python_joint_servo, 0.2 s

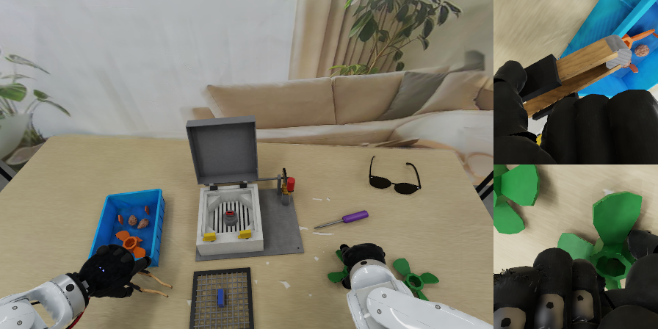R joints -83 -31 34 -114 -70 49 40, 348 -255 23, 3 9 -100, -89 45 1, 35, tips -21 -106 223, -15 -162 198, -1 -115 125, 6 -114 112, 16 -123 108. L joints 114 -12 -60 -116 58 13 10, 315 281 90, 3 -22 -98, 95 -29 9, 39, tips -13 119 210, 0 166 196, 0 121 121, 2 119 99, 18 123 95. Camera 87 -23 721, 68 5 -74, 1 -100 -5
right.servo_j([-1.450, -0.546, 0.601, -1.989, -1.216, 0.854, 0.704])
right.gripper.move(0.035)
right.move_thumb(-0.021, -0.106, 0.223)
right.move_index(-0.015, -0.162, 0.198)
right.move_middle(-0.001, -0.115, 0.125)
right.move_ring(0.006, -0.114, 0.112)
right.move_little(0.016, -0.123, 0.108)
left.servo_j([1.983, -0.208, -1.052, -2.016, 1.013, 0.231, 0.174])
left.gripper.move(0.039)
left.move_thumb(-0.013, 0.119, 0.210)
left.move_index(0.000, 0.166, 0.196)
left.move_middle(0.000, 0.121, 0.121)
left.move_ring(0.002, 0.119, 0.099)
left.move_little(0.018, 0.123, 0.095)

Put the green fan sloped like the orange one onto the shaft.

right.servo_j([-1.424, -0.486, 0.614, -2.089, -1.231, 0.864, 0.786])
right.gripper.move(0.022)
right.move_index(-0.015, -0.163, 0.198)
left.servo_j([2.018, -0.288, -1.011, -1.886, 0.973, 0.178, 0.258])
left.gripper.move(0.040)
left.move_thumb(-0.013, 0.120, 0.210)
left.move_index(0.001, 0.165, 0.196)
